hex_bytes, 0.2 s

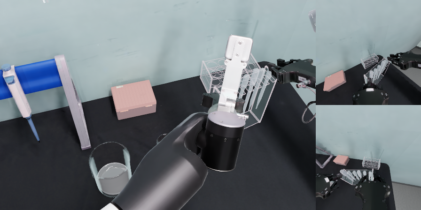R 276 562 549, -39 50 78, 89 -1 45, 18. L 149 600 492, 19 53 82, 97 0 -23, 0. Camera 799, 0 79 61, 100 0 0

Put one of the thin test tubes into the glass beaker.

7807FE892800800800C29800800800800800800FFF
